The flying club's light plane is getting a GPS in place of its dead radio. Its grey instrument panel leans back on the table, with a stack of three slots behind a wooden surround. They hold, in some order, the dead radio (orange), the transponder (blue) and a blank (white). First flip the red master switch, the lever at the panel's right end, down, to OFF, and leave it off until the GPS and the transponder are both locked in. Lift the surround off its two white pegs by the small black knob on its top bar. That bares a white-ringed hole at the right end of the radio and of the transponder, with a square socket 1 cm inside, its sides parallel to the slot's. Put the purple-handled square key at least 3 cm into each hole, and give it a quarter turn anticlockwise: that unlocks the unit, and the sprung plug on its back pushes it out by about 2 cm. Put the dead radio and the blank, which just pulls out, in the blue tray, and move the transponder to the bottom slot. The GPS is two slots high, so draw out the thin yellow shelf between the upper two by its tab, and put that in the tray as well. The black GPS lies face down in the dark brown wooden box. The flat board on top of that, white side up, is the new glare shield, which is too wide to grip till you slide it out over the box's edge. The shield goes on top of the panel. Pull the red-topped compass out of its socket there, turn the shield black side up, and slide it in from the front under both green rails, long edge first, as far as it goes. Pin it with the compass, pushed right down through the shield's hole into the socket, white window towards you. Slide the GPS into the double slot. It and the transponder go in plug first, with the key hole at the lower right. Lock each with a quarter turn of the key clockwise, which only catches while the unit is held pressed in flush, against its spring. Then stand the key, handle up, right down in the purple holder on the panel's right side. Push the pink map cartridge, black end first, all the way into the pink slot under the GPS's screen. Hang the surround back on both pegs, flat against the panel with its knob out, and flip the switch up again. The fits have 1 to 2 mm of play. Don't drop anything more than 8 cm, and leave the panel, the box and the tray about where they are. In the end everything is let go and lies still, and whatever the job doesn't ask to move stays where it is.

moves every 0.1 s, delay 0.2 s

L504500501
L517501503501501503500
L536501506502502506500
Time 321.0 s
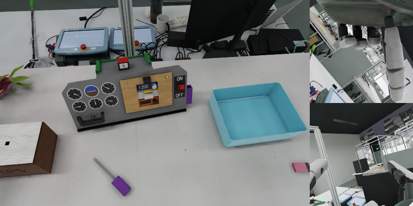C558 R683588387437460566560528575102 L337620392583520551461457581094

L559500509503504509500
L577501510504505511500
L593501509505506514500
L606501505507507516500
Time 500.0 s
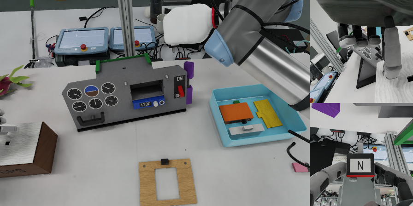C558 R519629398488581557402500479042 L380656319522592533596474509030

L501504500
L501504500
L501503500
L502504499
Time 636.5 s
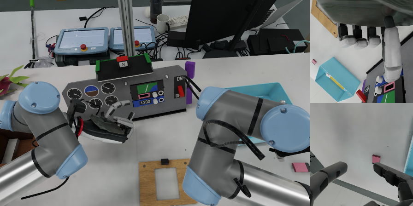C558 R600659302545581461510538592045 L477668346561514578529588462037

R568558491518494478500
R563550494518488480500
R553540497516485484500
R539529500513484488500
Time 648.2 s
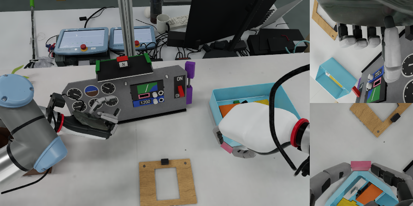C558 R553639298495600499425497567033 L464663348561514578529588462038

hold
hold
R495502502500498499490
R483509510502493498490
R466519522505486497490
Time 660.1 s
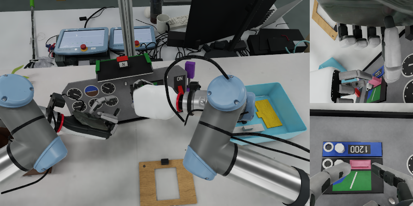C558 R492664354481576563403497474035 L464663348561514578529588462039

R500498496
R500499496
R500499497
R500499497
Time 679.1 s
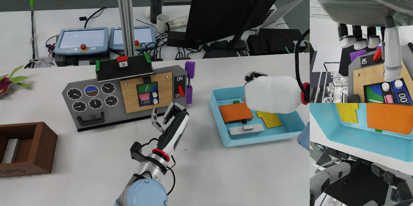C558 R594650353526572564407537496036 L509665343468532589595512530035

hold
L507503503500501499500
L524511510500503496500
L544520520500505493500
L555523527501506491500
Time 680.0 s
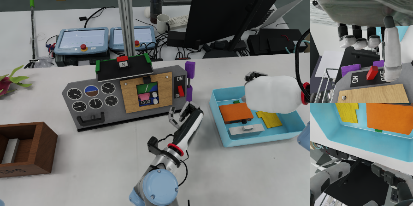C558 R594650353526572564407537496036 L528674351478534591597502522035

L500498502
L498500502
L498500502
L498500502
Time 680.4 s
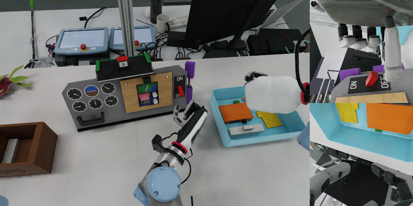C558 R594650353526572564407537496036 L531674353480534592598499521035

hold
hold
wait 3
L500501502500500500483
L499502505500500500483
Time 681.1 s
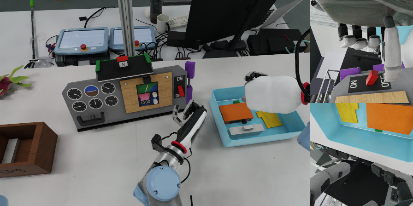C558 R594650353526572564407537496037 L531674353480534592598500521036

L498504509500500500475
L499503512500500500485
L500502514500500500493
L500502516
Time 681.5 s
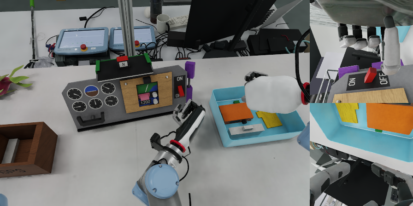C558 R594650353526572564407537496037 L529676355480534592598500521005

L500501511
L500498510
L500495510
L500494511
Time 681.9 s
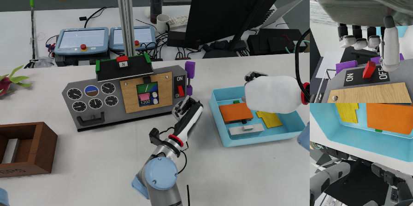C558 R594650353526572564407537496037 L528677360480534592598500521000

L501490508
L501486506
L501483506
L501480507
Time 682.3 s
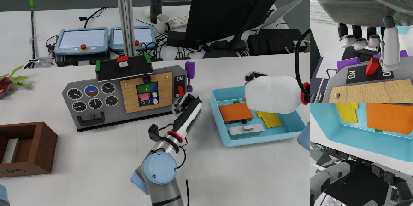C558 R594650353526572564407537496037 L528675363480534592598501521000

L500480508
L502484505
L502485505
L502485504
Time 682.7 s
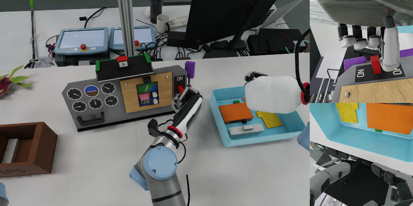C558 R594650353526572564407537496037 L527670365480534592598501521000

L502488503
L502493502
L503497501
L503497501
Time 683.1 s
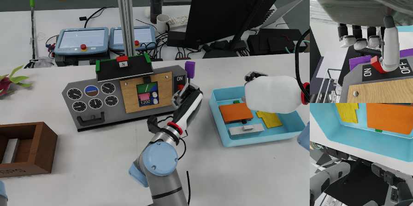C558 R594650353526572564407537496037 L527667366480534592598501522000

L502498500
hold
hold
hold
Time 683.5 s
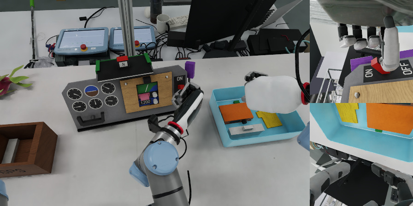C558 R594650353526572564407537496037 L528666366480534592598500521000

L502499494
L503499488
L504500483
L501504484
L500502484499500500514
L498500483499500500507
L498499482
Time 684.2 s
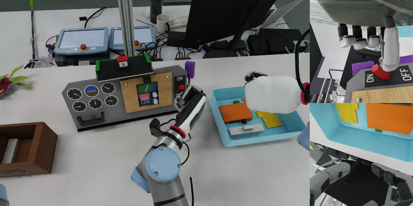C558 R594650353526572564407537496037 L529664362480534592598499522000

L497500482
L498501486
L496499486500500501514
L495498486500500501514
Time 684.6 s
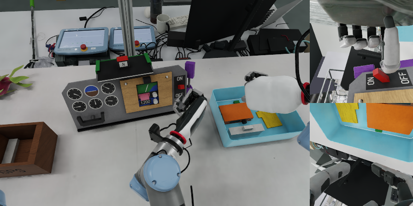C558 R594650353526572564407537496037 L529663357480534592598499522002

L493496484500500501509
L493496484500500500505
L493495484
L494496485
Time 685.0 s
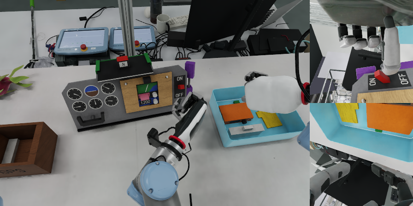C558 R594650353526572564407537496037 L527661352480534592598499522009

L494497486499500501519
L494497485499500501519
L494496484499500501512
L493496484500500501505
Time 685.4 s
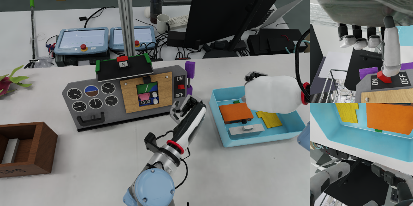C558 R594650353526572564407537496037 L526658347480534592598499522019

L493496485
L493496486
L495497487
L496499490
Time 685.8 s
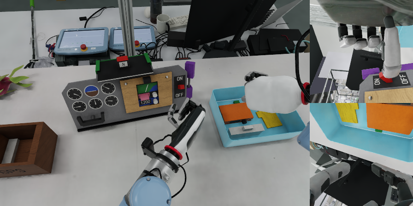C558 R594650353526572564407537496037 L524656343480534592598500522023

L496500491500500500519
L496499491500500500519
L496499490500500500512
L497499491499501500506
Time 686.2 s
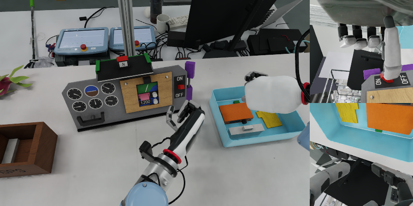C558 R594650353526572564407537496037 L522654339480534592598499522033

L496500491499501501505
L496499492499500501505
L497500493500500501505
L497500494500500500505
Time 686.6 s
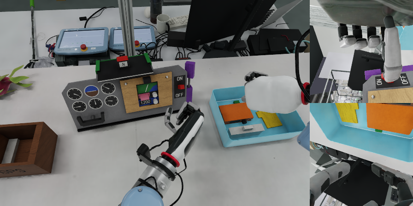C558 R594650353526572564407537496037 L521652337480534592598499521037

L498500493500500500505
L498500493500500500505
L498501494500500501505
L498501495500501501505
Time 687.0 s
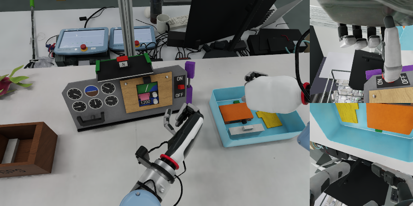C558 R594650353526572564407537496037 L521651335480534592598499522037

L498502495499500501505
L498501495499500500505
L498501496499500500505
L500499496500501500505
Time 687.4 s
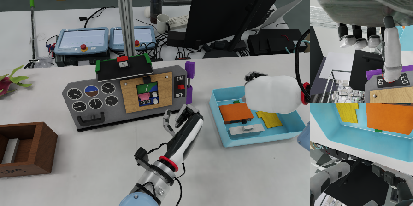C558 R594650353526572564407537496037 L520651334480534592598500522037

L499502496500500500505
L498502496500500501505
L499501495500500500505
L499501495500500501505
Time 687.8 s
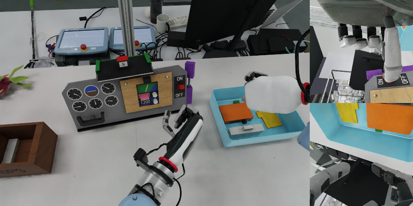C558 R594650353526572564407537496037 L520650333480534592598499522037

L498501495500500500505
L498501496499500500505
L499501497
L500503497
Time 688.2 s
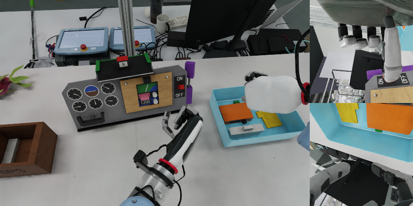C558 R594650353526572564407537496037 L519650332480534592598499522037

L500502498
L500502498
hold
hold
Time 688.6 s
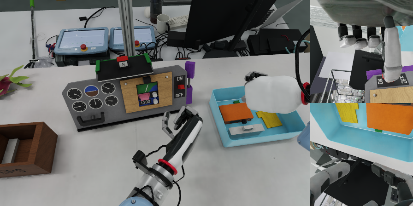C558 R594650353526572564407537496037 L519650332480534592598499522037

hold
hold
hold
hold
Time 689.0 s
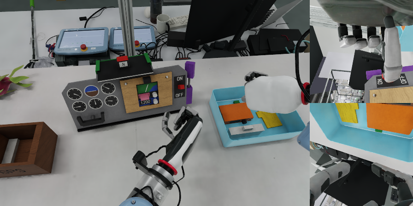C558 R594650353526572564407537496037 L519650331480535592598499522037

hold
hold
hold
hold
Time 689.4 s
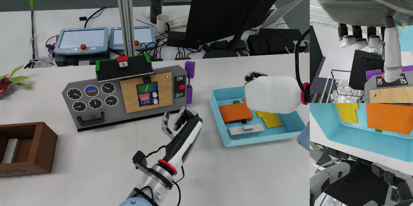C558 R594650353526572564407537496037 L519650331480535592598500522037

hold
hold
hold
hold
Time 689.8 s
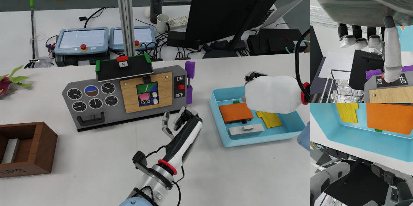C558 R594650353526572564407537496037 L519650331480535592598500522037

done
